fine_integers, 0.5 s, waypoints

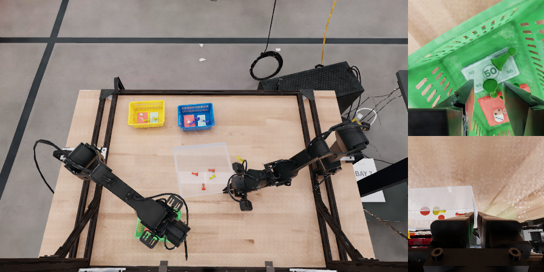R -96 -73 32, -12 77 -63, -99 -13 2, 2. L -215 153 40, 0 0 -100, -83 56 0, 22. Camera -315 5 1036, 41 1 -91, 1 -100 -1
-9584,-7347,3225,-18197,16070,8894,235,-21524,15292,4018,-14817,27698,42,2155

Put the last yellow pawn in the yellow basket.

-9555,-7348,3218,-18202,16077,8910,0,-21498,15344,6291,-14802,27686,54,2133
